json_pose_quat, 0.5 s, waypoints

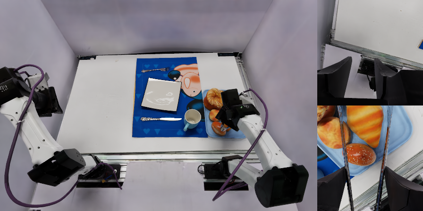R 214 -322 123, 35 -35 -87, -64 -77 5, 62. L 198 435 287, 40 11 -91, 27 -96 1, 39. Camera -110 -1 898, 48 2 -88, 0 -100 -2
{"right": {"position": [0.214, -0.322, 0.123], "rotation": [0.110, 0.911, -0.324, 0.230], "gripper": 0.062}, "left": {"position": [0.198, 0.435, 0.287], "rotation": [0.026, -0.968, -0.132, -0.211], "gripper": 0.039}}

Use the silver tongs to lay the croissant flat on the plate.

{"right": {"position": [0.216, -0.322, 0.118], "rotation": [0.106, 0.909, -0.326, 0.237]}, "left": {"gripper": 0.040}}
